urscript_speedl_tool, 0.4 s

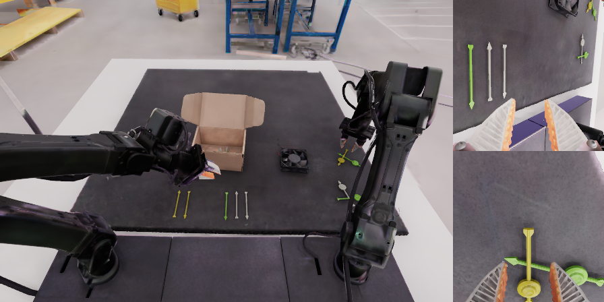R 437 588 638, -1 100 -1, 80 0 -59, 32. L -32 478 415, 71 64 28, 67 -74 -1, 21. Camera 629, 0 69 72, 100 0 0

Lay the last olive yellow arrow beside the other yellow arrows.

speedl(in_tool([0.011, -0.001, 0.027, 0.00, 0.00, 0.00]), a=5) # right
rq_move(164) # right
speedl(in_tool([0.000, 0.000, 0.000, 0.00, 0.00, 0.00]), a=5) # left
rq_move(193) # left
